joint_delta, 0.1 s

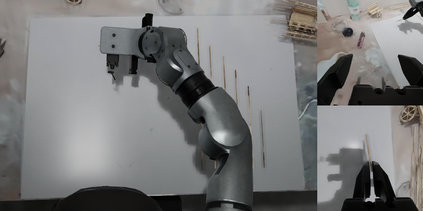R joints -85 -23 69 47 19 20 49, 386 -10 49, 23 41 -88, 97 -4 24, 3. L joints 14 38 75 -51 -14 77 -84, 156 281 181, 77 -30 -57, -34 -94 3, 82. Camera 143 13 848, 14 -12 -98, 2 -99 12

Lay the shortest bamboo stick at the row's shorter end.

R500498498497501497501497
